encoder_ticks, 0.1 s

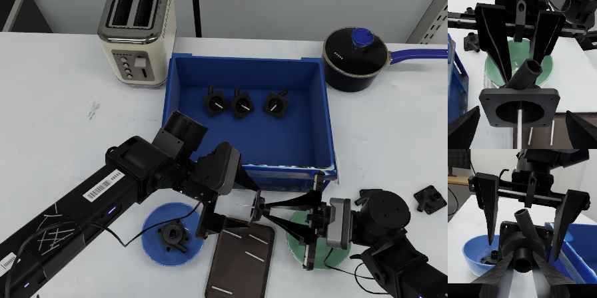R joints 26 68 24 40 -54 -14, 225 -46 158, 18 98 -3, 98 -17 13, 17. L joints -31 92 73 -43 51 56, 233 -6 159, -19 -81 -55, -98 22 2, 72. Camera 41 32 776, 44 1 -90, 3 -100 0
2343,2822,2324,2500,1438,1892,17,1692,3094,2874,1557,2632,2689,72

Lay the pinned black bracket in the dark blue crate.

2343,2822,2324,2500,1438,1892,0,1707,3081,2784,1737,2730,2619,72
